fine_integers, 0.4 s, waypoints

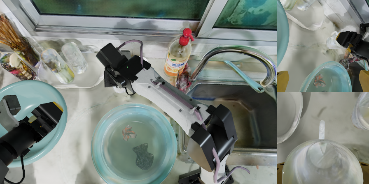R 446 -29 134, 42 5 -91, -20 -97 -14, 69. L 328 196 269, 62 -49 -62, 7 -75 66, 86. Camera 140 0 754, 35 -12 -93, -29 -96 1
44556,-2869,13372,-29568,3393,-6378,6913,32791,19647,26889,23280,3804,7711,8577

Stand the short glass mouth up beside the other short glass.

44792,-3938,10884,-30942,1841,-6730,2886,27668,26868,30049,29682,708,7854,8568
